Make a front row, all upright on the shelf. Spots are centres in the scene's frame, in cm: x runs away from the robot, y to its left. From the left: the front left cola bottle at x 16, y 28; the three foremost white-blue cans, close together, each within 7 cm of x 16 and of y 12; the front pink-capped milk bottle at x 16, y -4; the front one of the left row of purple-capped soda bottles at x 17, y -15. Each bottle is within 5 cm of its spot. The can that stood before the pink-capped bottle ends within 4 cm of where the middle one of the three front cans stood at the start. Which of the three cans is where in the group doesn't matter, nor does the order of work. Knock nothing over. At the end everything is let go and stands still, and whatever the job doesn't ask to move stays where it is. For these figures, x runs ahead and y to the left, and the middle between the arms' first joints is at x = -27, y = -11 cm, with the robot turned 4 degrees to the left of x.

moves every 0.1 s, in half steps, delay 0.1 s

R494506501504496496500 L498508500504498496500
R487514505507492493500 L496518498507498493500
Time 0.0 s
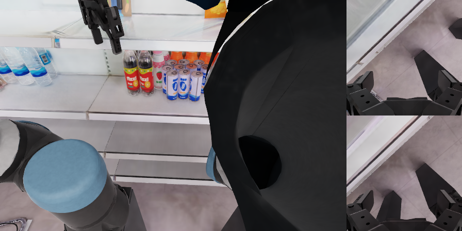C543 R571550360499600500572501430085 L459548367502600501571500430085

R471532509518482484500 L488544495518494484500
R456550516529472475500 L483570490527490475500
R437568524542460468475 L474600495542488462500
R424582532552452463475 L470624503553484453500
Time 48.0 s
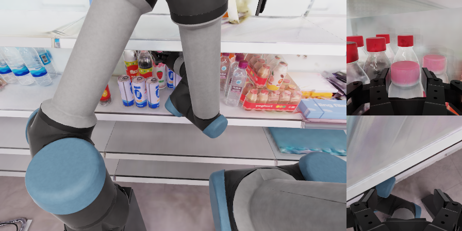C543 R540526368515595527586500449075 L485578437443504582582501557041

L500490498
L500492500
L500494500
L500496498
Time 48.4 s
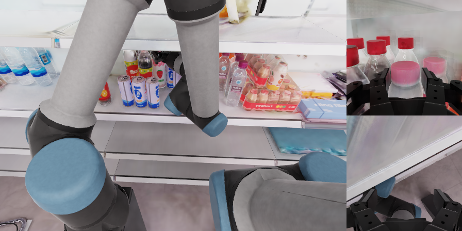C543 R540526368515595527586500449075 L485577437443504582582500557041

hold
hold
hold
hold
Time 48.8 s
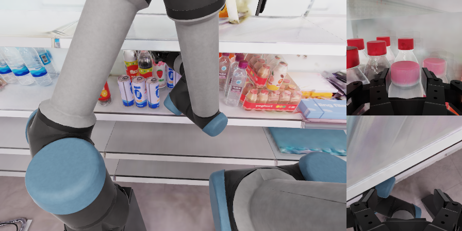C543 R540526368515595527586500449075 L485577437443504582582500557041

hold
L505500488500504500490
L508500477500506500490
L516500459500512500490
L522500446500514500490
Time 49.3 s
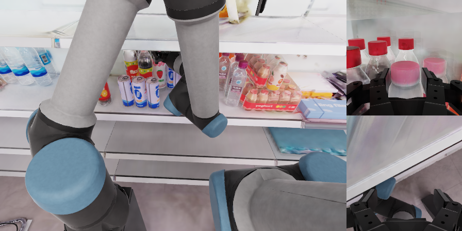C543 R540526368515595527586500449075 L486577436444504583583500556041

L529500433500518500490
L534500425500522500490
L542500406500528500490
L548500388500534500490
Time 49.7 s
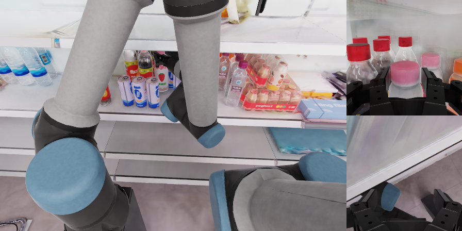C543 R540526368515595527586500449075 L489577428450504586587501550041

L554500373502542500490
L559498363502548500490
L568498368500550498490
L577498375500550498490
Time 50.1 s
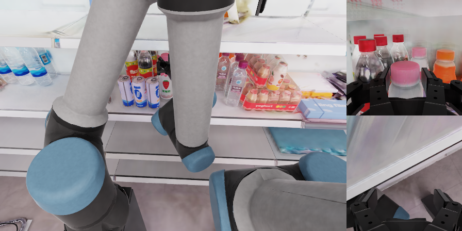C543 R540526368515595527586500449075 L497577412467504594595501533041

L571500403500542498490
L564504426500534500490
L545510452500522500490
L531512471500514500490
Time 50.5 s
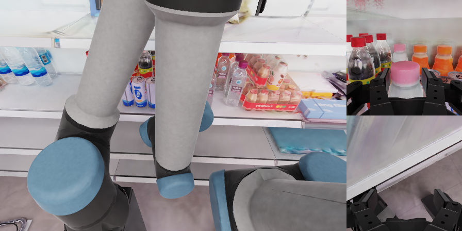C543 R540526368515595527586500449075 L505577400484504599599500516041

L518512484500508500540
L509510491500504500540
L504508496500502500540
L502506498500500500540
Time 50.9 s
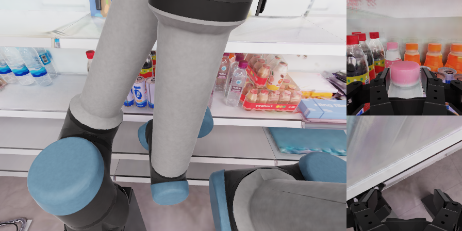C543 R540526368515595527586500449075 L507578398487504599599500513045

L503502494500502500536
L503496488500506502521
L505484474500512502507
L506472462500518502500
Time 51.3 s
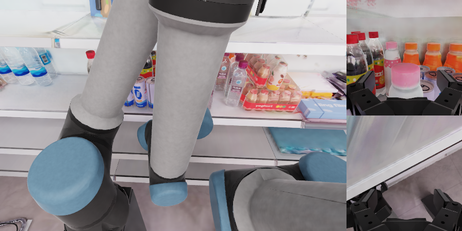C543 R540526368515595527586500449075 L507578398488504599599500512083

L506470462500518500500
L504472464500518500500
L503480476500512500500
L502488484500508500500
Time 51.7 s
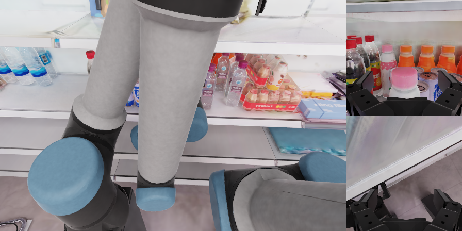C543 R540526368515595527586500449075 L508574393496504600600500504085

L501494492
L500498496
hold
hold
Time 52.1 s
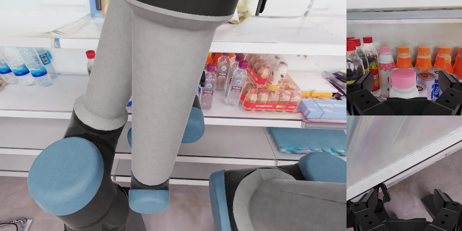C543 R540526368515595527586500449075 L508574392498504600600500502085

hold
hold
hold
hold
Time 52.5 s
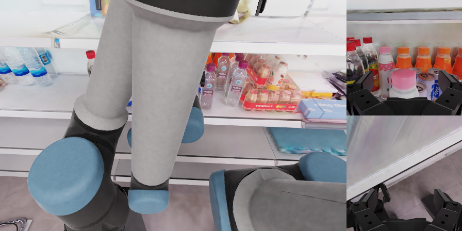C543 R540526368515595527586500449075 L508573392498504600600500502085

hold
hold
hold
hold
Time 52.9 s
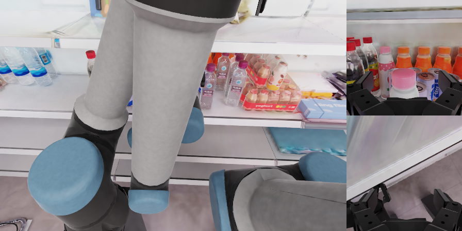C543 R540526368515595527586500449075 L508574392498504600600500502085

hold
hold
hold
hold
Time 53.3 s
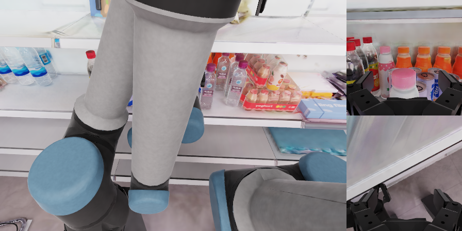C543 R540526368515595527586500449075 L508574392498504600600500502085

hold
hold
hold
hold
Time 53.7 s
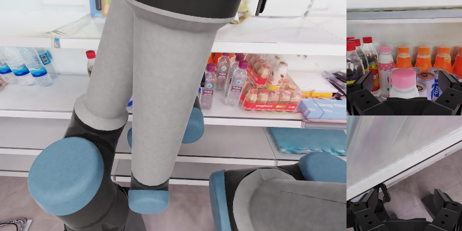C543 R540526368515595527586500449075 L508574392498504600600500502085

done
